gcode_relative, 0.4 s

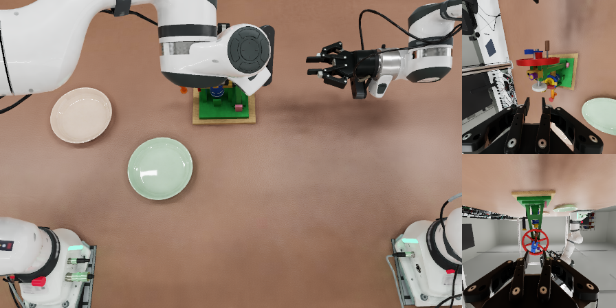R 473 -205 210, 1 100 -1, -100 1 1, 36. L 445 47 306, 54 17 -82, -84 6 -54, 32. Camera -66 13 1039, 33 1 -94, -2 -100 -2

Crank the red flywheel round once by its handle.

M2
